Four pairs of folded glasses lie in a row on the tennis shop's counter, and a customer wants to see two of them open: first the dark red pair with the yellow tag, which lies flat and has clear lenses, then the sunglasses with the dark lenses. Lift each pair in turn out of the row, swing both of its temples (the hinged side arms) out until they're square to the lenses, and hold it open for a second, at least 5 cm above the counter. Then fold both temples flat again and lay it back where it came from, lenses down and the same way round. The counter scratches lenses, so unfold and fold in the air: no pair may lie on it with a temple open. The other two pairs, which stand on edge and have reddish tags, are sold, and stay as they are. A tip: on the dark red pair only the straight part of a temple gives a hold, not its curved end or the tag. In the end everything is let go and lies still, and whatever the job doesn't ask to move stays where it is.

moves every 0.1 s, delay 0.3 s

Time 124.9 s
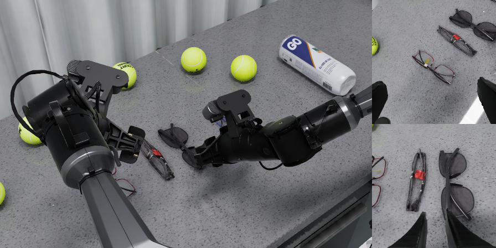C542 R507661415445565552577516561018 L463632394500578563596519477100

done
